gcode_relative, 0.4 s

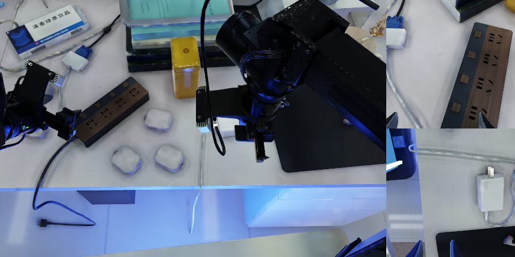R 257 -134 171, 0 7 -100, 100 -9 -1, 24. L 386 216 91, 60 -41 -69, -56 -83 0, 71. Camera 21 -2 688, 43 -7 -90, -11 -99 3

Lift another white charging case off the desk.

T1 G91 G1 X0.0 Y0.0 Z0.0 A0.0 B0.0 C0.0 S22.4
T2 G91 G1 X-77.7 Y-53.5 Z-2.6 A0.1 B-0.3 C-6.9 S72.1
